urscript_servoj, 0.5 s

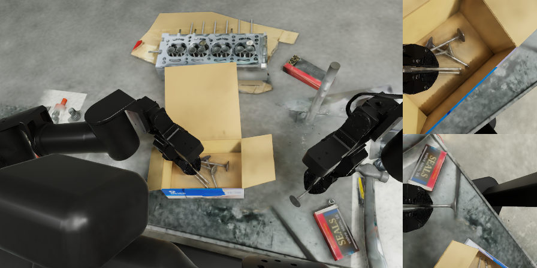R joints -35 -79 43 -111 -9 -22 92, 290 -300 125, -30 24 -92, 64 77 -1, 5. L joints -53 37 -75 -125 -15 50 -79, 312 9 50, -15 -29 -95, -86 51 -2, 6. Camera 38 -198 855, 42 23 -88, 22 -96 -14
servoj([-0.6167, -1.3707, 0.7467, -1.9390, -0.1535, -0.3869, 1.5982]) # right
rq_move(243) # right
servoj([-0.9279, 0.6501, -1.3157, -2.1881, -0.2579, 0.8732, -1.3852]) # left
rq_move(242) # left

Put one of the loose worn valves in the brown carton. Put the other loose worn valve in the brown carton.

servoj([-0.6175, -1.3710, 0.7479, -1.9390, -0.1539, -0.3869, 1.5977]) # right
rq_move(255) # right
servoj([-0.9209, 0.6491, -1.3212, -2.1835, -0.2636, 0.8730, -1.3780]) # left
rq_move(204) # left
